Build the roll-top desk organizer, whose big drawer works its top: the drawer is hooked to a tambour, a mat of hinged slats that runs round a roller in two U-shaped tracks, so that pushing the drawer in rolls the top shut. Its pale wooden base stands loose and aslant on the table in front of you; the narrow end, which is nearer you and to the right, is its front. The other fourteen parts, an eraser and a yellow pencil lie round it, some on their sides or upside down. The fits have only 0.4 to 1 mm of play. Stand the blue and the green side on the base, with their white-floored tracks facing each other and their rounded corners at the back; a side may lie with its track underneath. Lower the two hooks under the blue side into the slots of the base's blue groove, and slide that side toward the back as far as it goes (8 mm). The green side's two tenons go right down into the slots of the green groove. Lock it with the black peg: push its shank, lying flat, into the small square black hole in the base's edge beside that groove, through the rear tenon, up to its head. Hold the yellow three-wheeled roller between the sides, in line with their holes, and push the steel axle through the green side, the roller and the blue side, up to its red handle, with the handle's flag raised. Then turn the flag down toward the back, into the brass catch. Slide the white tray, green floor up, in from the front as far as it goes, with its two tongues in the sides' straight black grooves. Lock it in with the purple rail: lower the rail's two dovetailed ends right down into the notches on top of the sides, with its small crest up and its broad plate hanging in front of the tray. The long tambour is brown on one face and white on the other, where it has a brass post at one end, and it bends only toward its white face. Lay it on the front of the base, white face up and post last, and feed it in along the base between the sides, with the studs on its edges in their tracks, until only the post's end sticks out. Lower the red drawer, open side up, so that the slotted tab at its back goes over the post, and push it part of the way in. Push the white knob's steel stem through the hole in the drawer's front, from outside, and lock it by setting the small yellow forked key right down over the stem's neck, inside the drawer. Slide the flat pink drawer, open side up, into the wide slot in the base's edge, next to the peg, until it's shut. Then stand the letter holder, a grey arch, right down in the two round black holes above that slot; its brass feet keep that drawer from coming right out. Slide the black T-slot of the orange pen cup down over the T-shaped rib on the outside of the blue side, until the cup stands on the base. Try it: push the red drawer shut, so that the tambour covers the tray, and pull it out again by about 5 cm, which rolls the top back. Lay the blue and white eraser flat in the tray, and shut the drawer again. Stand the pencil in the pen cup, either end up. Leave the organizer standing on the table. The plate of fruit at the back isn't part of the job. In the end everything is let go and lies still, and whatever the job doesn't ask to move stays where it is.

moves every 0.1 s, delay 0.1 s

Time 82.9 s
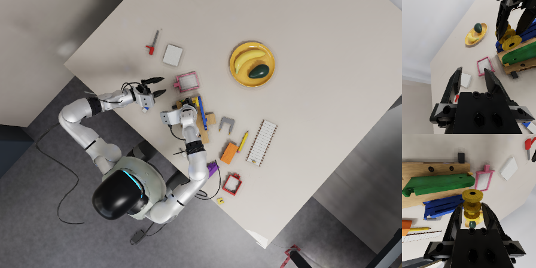C588 R486801295503591541477461589039e497757228 L464791315582538543512561422046e390752276

R505502500 L488515526489479494500
R504502500 L487515526489479495500
R503501500 L488515526489479494500
L487515526489479494500
